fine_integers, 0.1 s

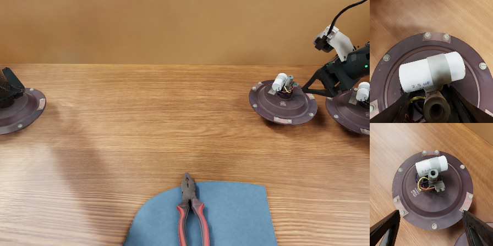R 485 -292 148, 43 43 -79, 70 -71 -1, 72. L 476 496 87, 40 44 -81, 75 -66 1, 39. Camera 1 -1 531, 67 3 -74, 3 -100 -1
48513,-29242,14809,-25544,-10413,-8616,7188,47617,49577,8657,-25252,-11443,-8382,3887

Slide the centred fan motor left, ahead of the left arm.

48512,-29250,14809,-25546,-10411,-8616,7215,48536,51187,12060,-24723,-11258,-9316,0
